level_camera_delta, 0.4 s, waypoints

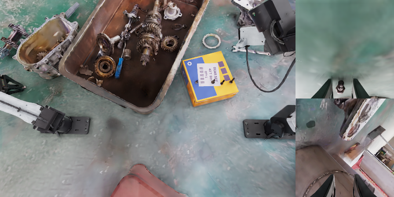R 366 487 386, 46 57 68, -22 -67 71, 22. L -623 691 294, 42 88 21, -47 1 88, 23. Camera 705, -7 95 31, 100 8 0

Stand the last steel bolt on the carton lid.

R500501500500500500499 L500502498499503501477
